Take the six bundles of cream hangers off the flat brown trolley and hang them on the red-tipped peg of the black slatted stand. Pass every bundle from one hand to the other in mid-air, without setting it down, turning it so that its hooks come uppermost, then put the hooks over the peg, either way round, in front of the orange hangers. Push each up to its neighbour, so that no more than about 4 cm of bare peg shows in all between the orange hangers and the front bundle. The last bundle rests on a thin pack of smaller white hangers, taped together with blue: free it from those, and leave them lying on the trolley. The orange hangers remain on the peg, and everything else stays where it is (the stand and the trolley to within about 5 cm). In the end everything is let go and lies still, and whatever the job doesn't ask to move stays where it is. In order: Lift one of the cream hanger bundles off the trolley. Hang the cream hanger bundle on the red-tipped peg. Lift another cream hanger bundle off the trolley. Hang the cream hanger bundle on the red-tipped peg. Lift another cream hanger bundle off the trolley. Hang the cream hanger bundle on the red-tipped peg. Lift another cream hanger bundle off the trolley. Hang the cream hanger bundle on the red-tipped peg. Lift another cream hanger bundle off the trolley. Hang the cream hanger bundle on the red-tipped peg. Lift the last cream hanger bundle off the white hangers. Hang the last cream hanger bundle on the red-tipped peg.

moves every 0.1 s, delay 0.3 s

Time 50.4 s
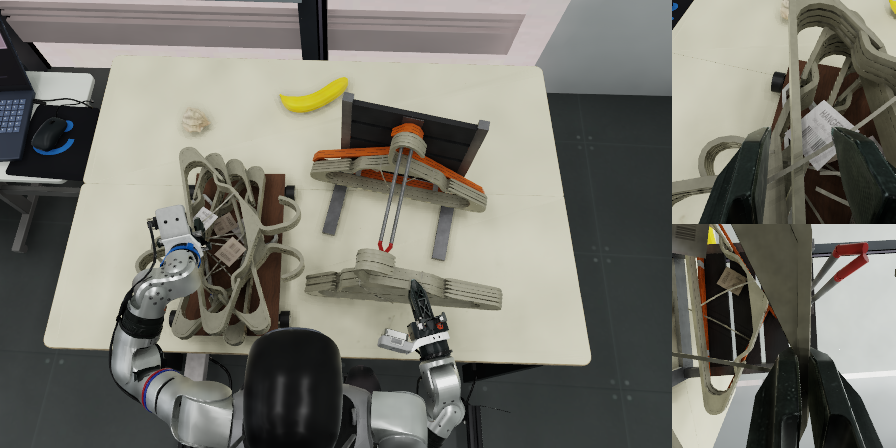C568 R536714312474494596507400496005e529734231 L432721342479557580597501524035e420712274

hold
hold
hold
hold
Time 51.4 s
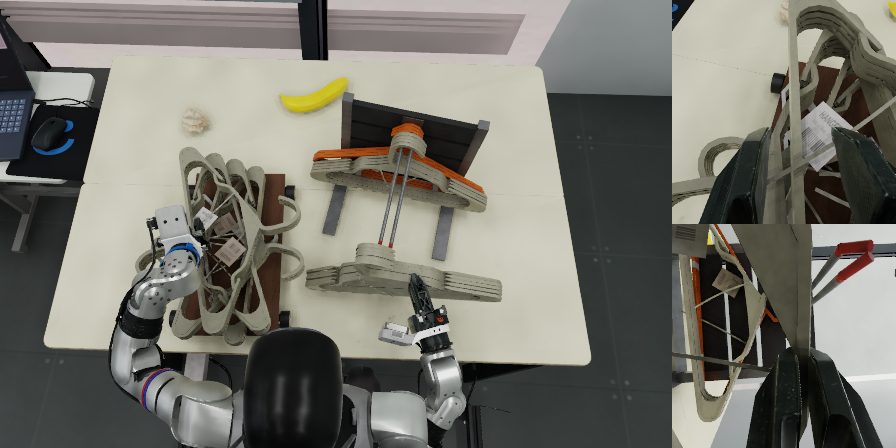C568 R537714318474492596508400494005e532735238 L432720342479556580597501524035e420712274

R515526564500504516495
R513529564500503518495 Le504505503
R508528560500502518495 Le505505504
R504525556501501517495
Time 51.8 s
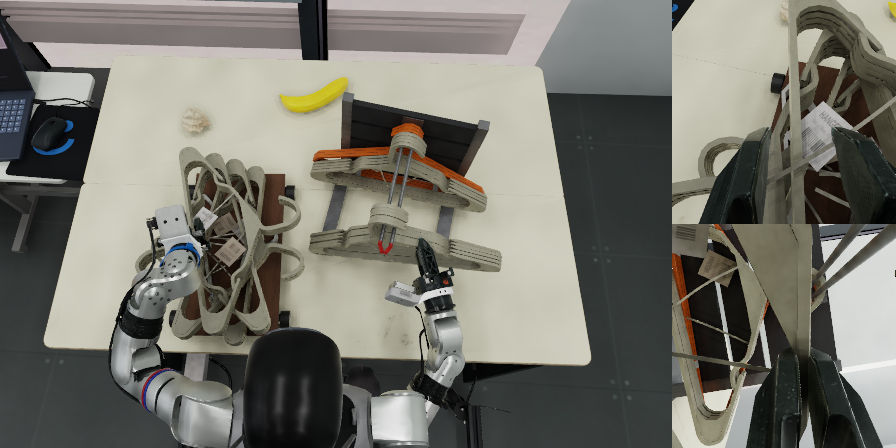C568 R544720341480487597524403492005e536737256 L432720342480556580597500524035e420713274

R502519546501501513495 L498506502495500500500
R501513540501500509495 L499514504491500498500
R501507529501499505495 L500523504490501497500
R503504523 L501528503491501497500
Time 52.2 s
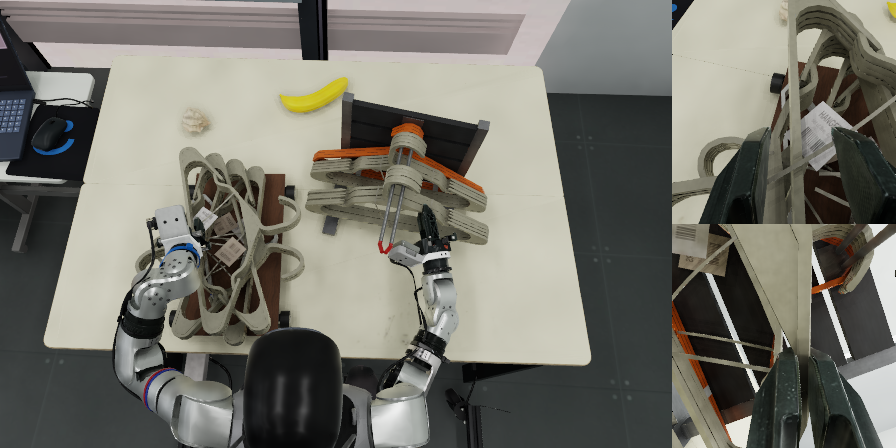C568 R546727358485483597540409490005e538733270 L432720342479557580597501525035e421713275

R502502512 L502523503494501498500
R501501506 L501519502496501499500
R501501503499501499529 L502511501498501500464e508509503
R501500503498501499529 L502506501499501500464e507508503
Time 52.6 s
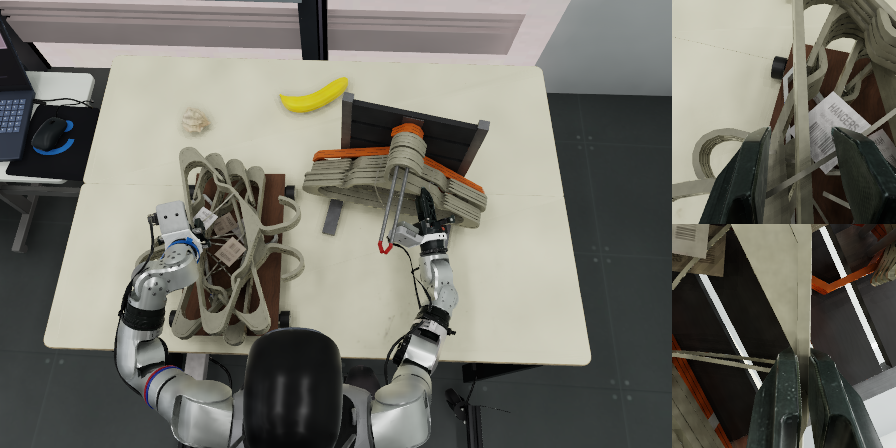C568 R547728366485480597544411489005e541728279 L431727344480565574597501525035e422713276

R499500502499500499522 L502502500499501500478
R498498502499499499505 L500500500500500500495
R498497502 L502500500500500500495
R498497502 L502500500500500499495
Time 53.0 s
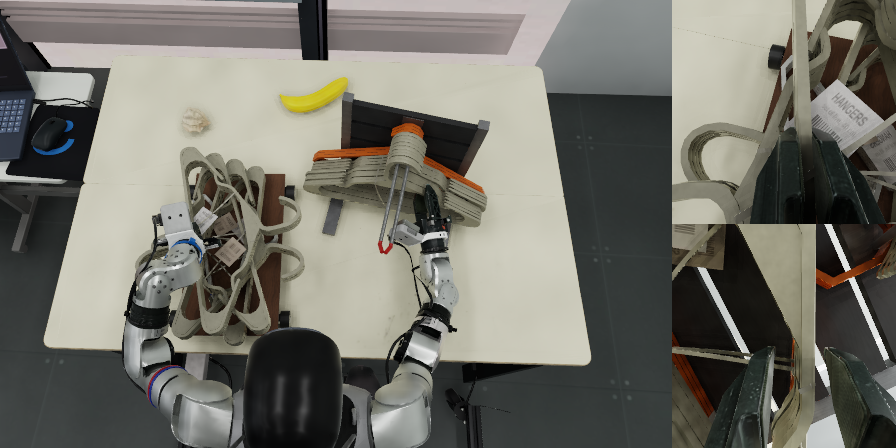C568 R547729366486481597544411489033e542727280 L431730344481566573597501524005e423715277

R499497502
R497498486 L502490503
R493499472 L501479505
R491491457505497500500 L503476507502506495495
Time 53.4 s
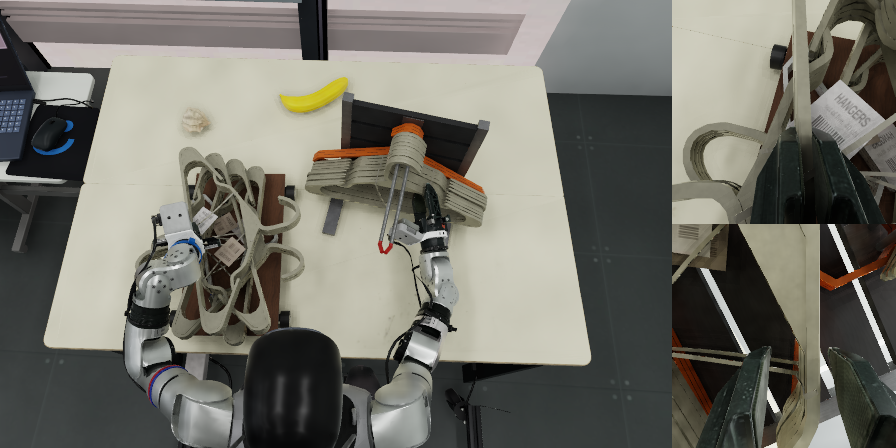C568 R547729367485482597544411490034e541728278 L431730344481566573597501524005e423715277

R491481453510493500500 L503480505504512492495
R487476450514487499500 L511486504505518487495
R483474449515484498500 L517487504506520484495
R482472448515483498500 L524492501504521482495
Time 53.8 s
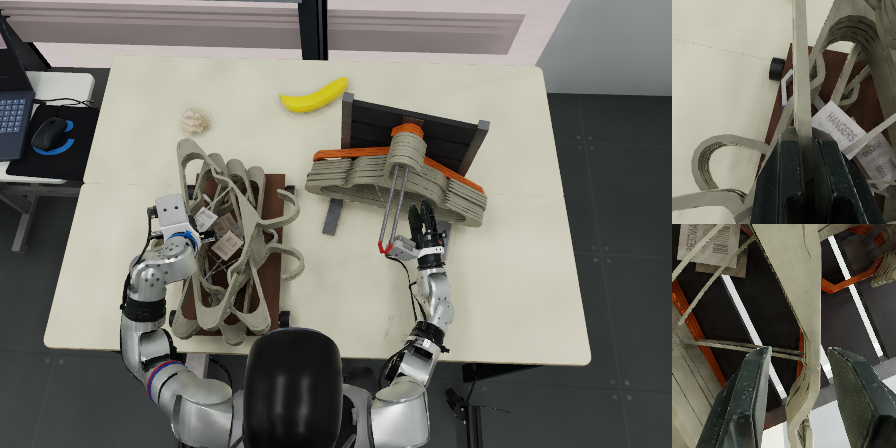C568 R544729352480479596542410489034e538734267 L432723346491565575599496516005e422711279

R484471447515484498500 L527492499503522481495
R484470448515485499500e512499468 L531491496502522481495
R485470448514485499500e512497469 L532490494502522481495
R481470453513485499500 L535487491502522481495
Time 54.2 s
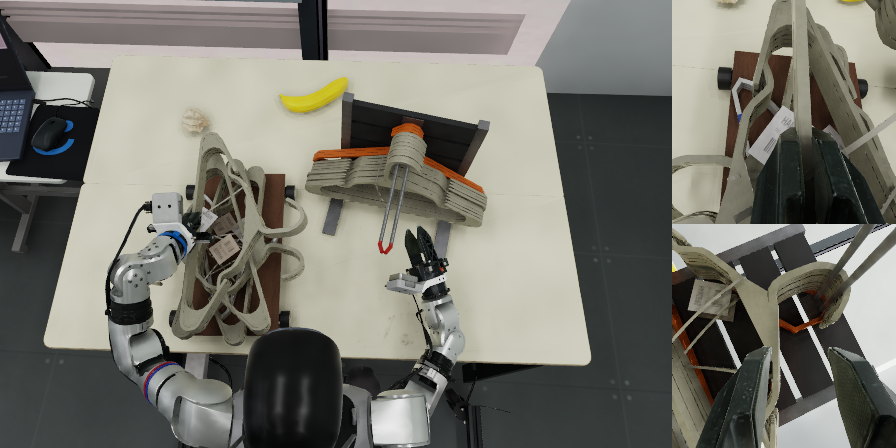C568 R538721337464467587542411483034e540736257 L439721346520562576597477493005e421710278

R478470457513484499500 L535486489501522481495e495491498
R474473465512484498500 L536486485500523481495e494490498
R471475471511484498500 L536484484501523480495
R466477479510484498500 L539482482501523478495
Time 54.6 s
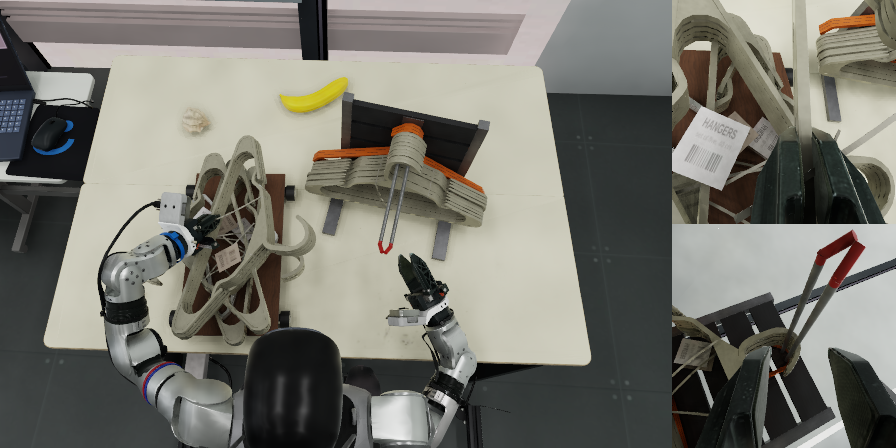C568 R530710319446455571542412476034e543735248 L451718342554553565583456467005e420708278

R464478484509484497500 L535482481500522479495
R461478490508484497500 L535482479499522479495
R460478492507484497500 L534483478499522479495
R458479494506484497500 L534485477498522479495
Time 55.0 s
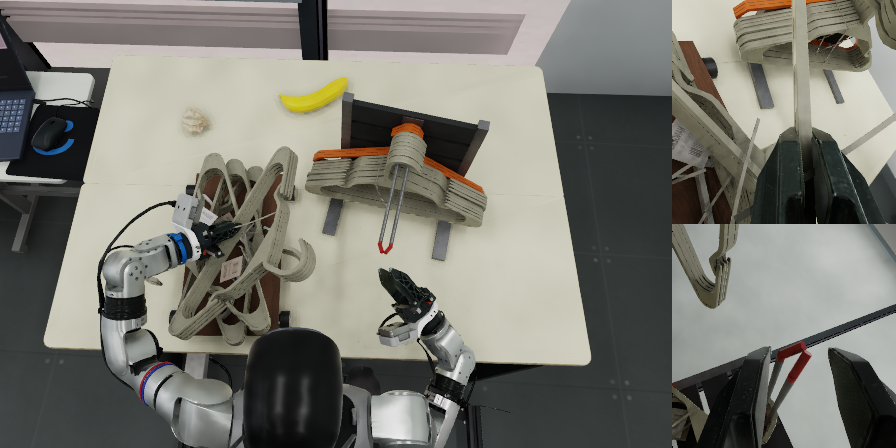C568 R519703313433450554542414472034e544735249 L461714336577540549563440450005e420707278

R457479494506484496500 L534486476498523479495
R458481493505485496500 L532491477496522481495
R460482492504487497500 L530495477494520484495
R476490495501492499500 L519497485495513490495e504500505
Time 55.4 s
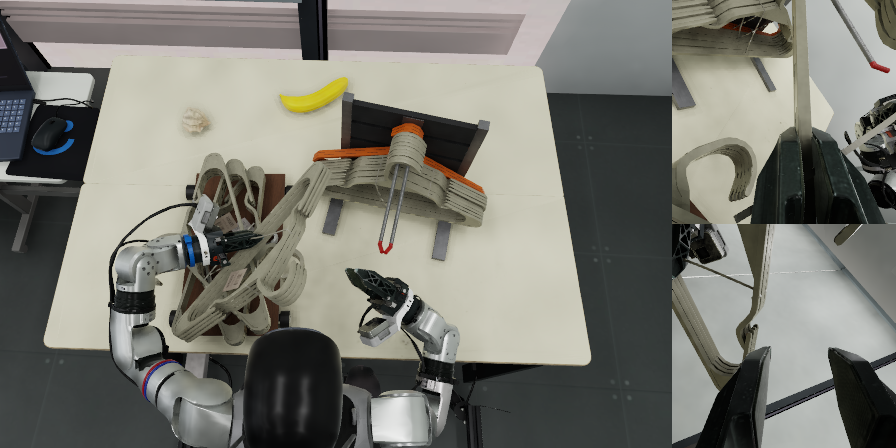C568 R504694310420450533542414471034e544735257 L473710328594521525532427440005e422709280

R490496498499496501500 L509496492498506495495e500497502
R500502501 L502495498499502497495
R502501502 L502493499500502496495
R502501502 L501494499500501497495
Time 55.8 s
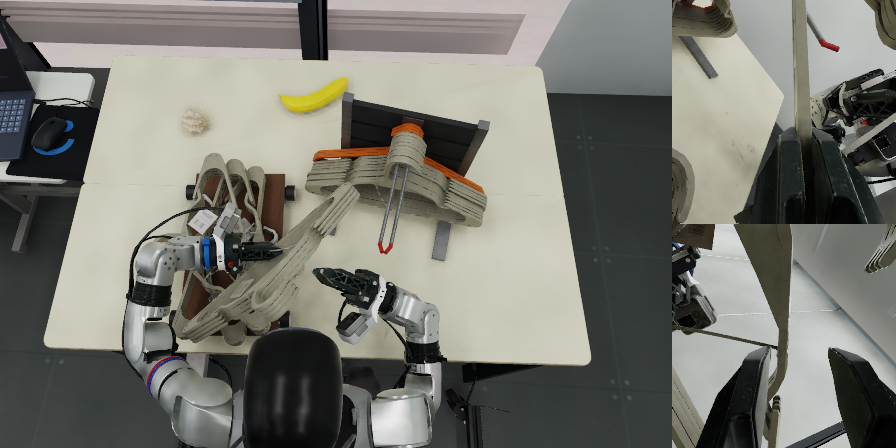C568 R494690307415452521542414471034e542734263 L480711323599512508514421441005e424710282

R502500502 L501494499501501497495
L501495499
L500497500
L500497499
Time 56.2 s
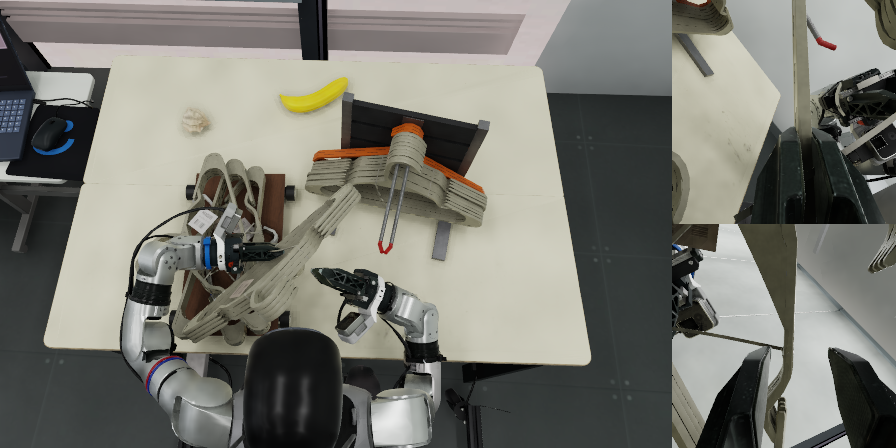C568 R494690307415451521542414472034e542734263 L480710323599510507512420441005e424709283

hold
hold
hold
hold
